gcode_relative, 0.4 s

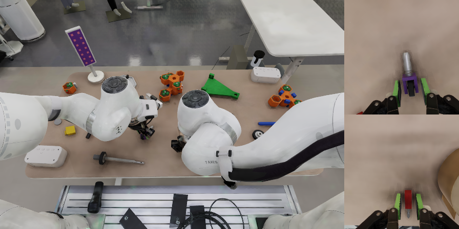R 273 -52 21, -2 0 -100, -2 -100 0, 29. L 360 134 29, 10 -8 -99, -57 -82 1, 39. Camera -10 -1 721, 56 2 -83, 0 -100 -2

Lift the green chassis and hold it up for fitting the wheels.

T1 G91 G1 X0.0 Y-0.2 Z2.2 A0.2 B0.0 C0.0 S28.8
T2 G91 G1 X-0.8 Y0.3 Z2.6 A0.1 B0.1 C0.1 S41.3
